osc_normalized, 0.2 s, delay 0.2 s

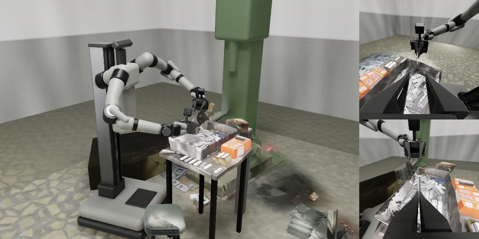R 437 -15 174, 0 98 -18, 100 0 -2, 2. L 425 128 215, 7 -98 -21, -100 -8 5, 36. Camera 985 -1639 832, -34 88 -34, 93 36 0

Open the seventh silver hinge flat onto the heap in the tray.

[-0.010, 0.039, -0.077, -0.167, 0.105, -0.021, 1.00, 0.016, 0.068, 0.072, 0.007, 0.021, 0.045, 0.19]
